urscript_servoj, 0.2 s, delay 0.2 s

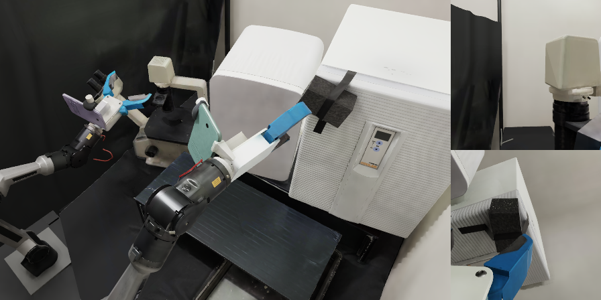R joints -6 73 -113 2 45 63, 404 -350 586, 98 -18 3, -8 -29 95, 91. L joints -3 85 -54 -5 -44 143, 529 252 371, 93 -4 36, -4 -100 -1, 135. Camera -81 -508 1034, 57 38 -73, 55 -83 0
servoj([-0.1085, 1.2683, -1.9660, 0.0267, 0.7784, 1.1066]) # right
rq_move(84) # right
servoj([-0.0534, 1.4898, -0.9445, -0.0856, -0.7622, 2.5041]) # left
rq_move(0) # left

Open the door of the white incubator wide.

servoj([-0.1126, 1.3201, -2.0904, 0.0137, 0.8585, 1.0565]) # right
rq_move(85) # right
